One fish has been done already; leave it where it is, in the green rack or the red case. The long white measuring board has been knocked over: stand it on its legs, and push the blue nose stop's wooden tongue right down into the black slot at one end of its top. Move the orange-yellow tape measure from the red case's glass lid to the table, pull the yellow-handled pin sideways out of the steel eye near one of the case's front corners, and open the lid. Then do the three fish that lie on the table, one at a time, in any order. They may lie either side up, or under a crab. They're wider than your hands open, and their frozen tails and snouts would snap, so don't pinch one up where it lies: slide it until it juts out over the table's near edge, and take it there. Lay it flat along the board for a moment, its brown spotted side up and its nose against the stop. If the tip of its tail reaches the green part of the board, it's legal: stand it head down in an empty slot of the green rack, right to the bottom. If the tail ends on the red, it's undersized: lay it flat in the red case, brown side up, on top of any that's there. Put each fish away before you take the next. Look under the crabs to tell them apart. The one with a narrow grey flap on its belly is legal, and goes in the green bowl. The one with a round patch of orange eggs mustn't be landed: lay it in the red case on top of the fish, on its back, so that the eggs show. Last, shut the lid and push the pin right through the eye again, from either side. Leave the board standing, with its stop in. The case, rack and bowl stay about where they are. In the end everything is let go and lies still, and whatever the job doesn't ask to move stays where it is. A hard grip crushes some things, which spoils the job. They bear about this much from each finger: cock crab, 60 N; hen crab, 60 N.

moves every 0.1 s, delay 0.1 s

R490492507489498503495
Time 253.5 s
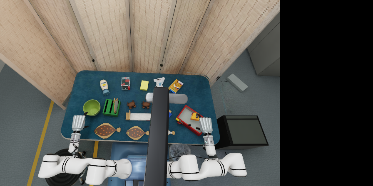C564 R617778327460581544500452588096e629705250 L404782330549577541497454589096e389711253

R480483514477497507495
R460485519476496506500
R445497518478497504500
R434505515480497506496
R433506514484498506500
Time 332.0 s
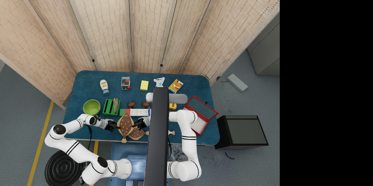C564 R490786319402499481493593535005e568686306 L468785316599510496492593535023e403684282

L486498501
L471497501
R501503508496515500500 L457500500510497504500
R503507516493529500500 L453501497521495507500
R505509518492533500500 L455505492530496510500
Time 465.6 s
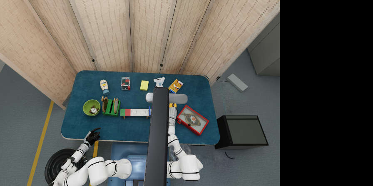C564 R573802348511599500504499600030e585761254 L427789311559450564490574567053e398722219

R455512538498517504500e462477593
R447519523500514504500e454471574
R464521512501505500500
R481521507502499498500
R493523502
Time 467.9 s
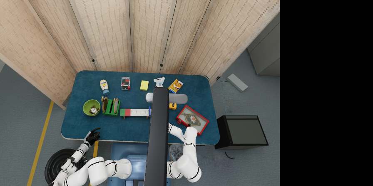C564 R556815359491596473505527596015e586741291 L427789311559450564490574567053e398722219

R515480509476487516491
R519476510477492512491
R517480507494507499491
R507488504506514495491
R508494495512509484491
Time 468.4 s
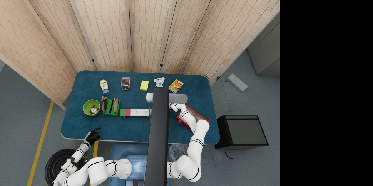C564 R564807361480582446490553584015e594723299 L427789311559450564490574567053e398722219

R509495495517518480491
R508497493520518477491
R505500490520519478491
R507502488520521478491
R507504487519521480491
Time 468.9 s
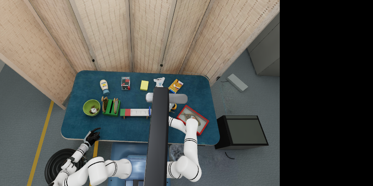C564 R569805359497598481536519591015e581729300 L427789311559450564490574567053e398722219

R508506486517520481491
R509508485513517484491
R509509483510514488491
R510506485506507493490
R510500491502501497490
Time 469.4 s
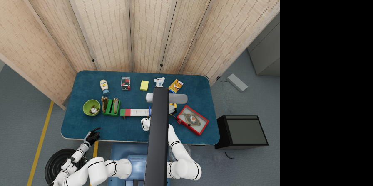C564 R573809352522598503563483576015e554740295 L427789311559450564490574567053e398722219

R512499491
R512499492e514494508
R507499495e506494506
R503497499
hold
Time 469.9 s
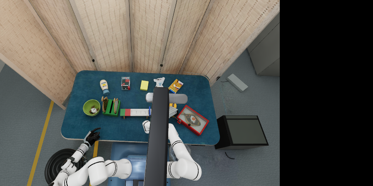C564 R577809349522597503563483576015e557740296 L427789311559450564490574567053e398722219

hold
hold
R502499498
R504500497
R506500496
R506499496
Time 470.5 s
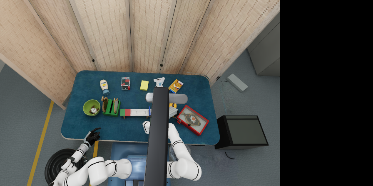C564 R578809348522597503563483576015e558740296 L427789311559450564490574567053e398722219

R505499497
R505500497
R506500496
R506500496e502495504
R506500496e501494505
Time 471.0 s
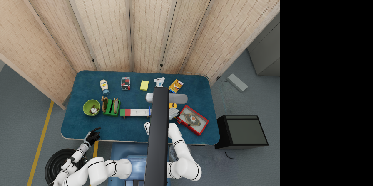C564 R580809346522597504563482575015e561739297 L427789311559450564490574567053e398722219

R500500500
R500500500
hold
R502500499
hold
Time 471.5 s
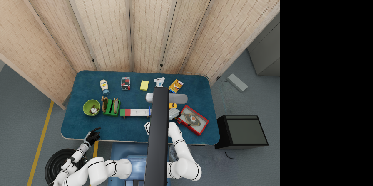C564 R581809346522597503563483576015e561738298 L427789311559450564490574567053e398722219

hold
R502500498
R505500496
R505500496
R505500496
R505500496
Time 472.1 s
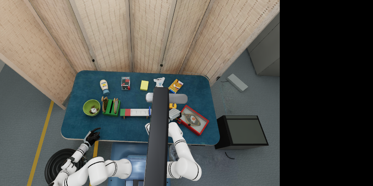C564 R583809344522597504563483576015e563738298 L427789311559450564490574567053e398722219

R505500497
R505500497
R506500496e502495503
R505500496e500494504
R504500497
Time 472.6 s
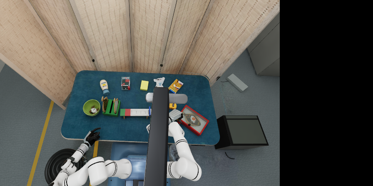C564 R586809342523597504564482575015e566737299 L427789311559450564490574567053e398722219

R504500497
R505500496
R503500498
hold
hold
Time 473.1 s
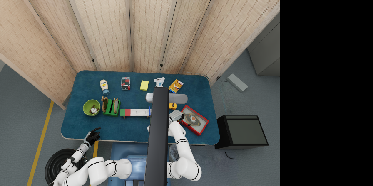C564 R587809341522597504563483576015e567736299 L427789311559450564490574567053e398722219

hold
R500500500500500500524
R500500500500500500524
R500500500500500500512
R500500500500500500505
hold
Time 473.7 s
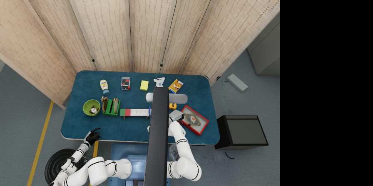C564 R587809341522597504563483576027e567736300 L427789311559450564490574567053e398722219

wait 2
R499485499
R497470499
R507456492
R517450484
R530451475
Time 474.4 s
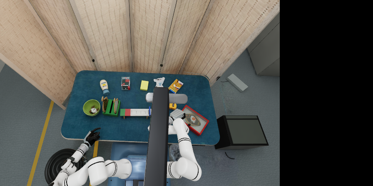C564 R589793337522597504563483576027e573726303 L427789311559450564490574567053e398722219

R536455471e527455509
R531467475e513456508
R523473484499499498500
R510488493
R504496498
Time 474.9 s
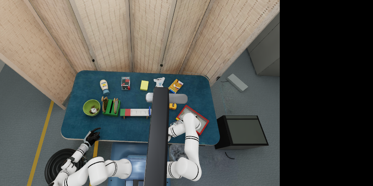C564 R602778327522597504563482575027e583712306 L427789311559450564490574567053e398722219

hold
hold
hold
hold
hold
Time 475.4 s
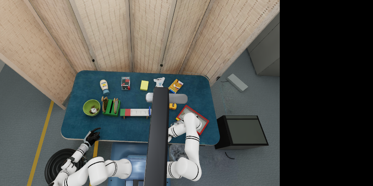C564 R602778327522597504563482575027e584711306 L427789311559450564490574567053e398722219

hold
hold
hold
hold
hold
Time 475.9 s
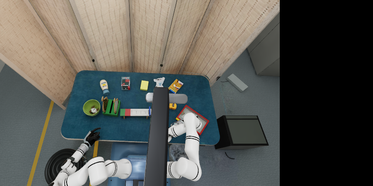C564 R602778327522597504563482575027e584711306 L427789311559450564490574567053e398722219

hold
hold
hold
hold
hold
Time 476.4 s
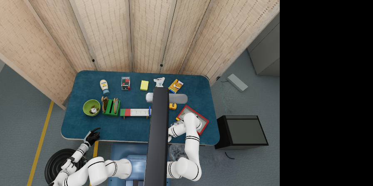C564 R602778327522597504563482575027e584711306 L427789311559450564490574567053e398722219

done
